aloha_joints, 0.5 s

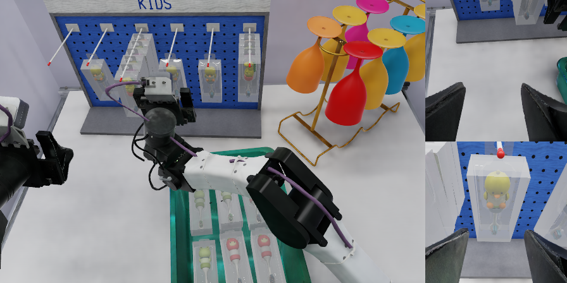R joints 54 145 113 48 57 -15, 488 128 212, 99 -6 16, -7 -100 3, 63. L joints 19 38 44 -22 24 6, 266 325 276, 96 -11 -25, -11 -99 0, 66. Camera -122 -4 751, 65 5 -76, 2 -100 -4
[0.337, 0.671, 0.776, -0.379, 0.419, 0.112, 0.74, 0.946, 2.527, 1.971, 0.831, 0.991, -0.262, 0.70]

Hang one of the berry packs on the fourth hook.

[0.337, 0.671, 0.776, -0.379, 0.419, 0.112, 0.73, 1.013, 2.160, 1.512, 0.684, 0.993, -0.036, 0.71]
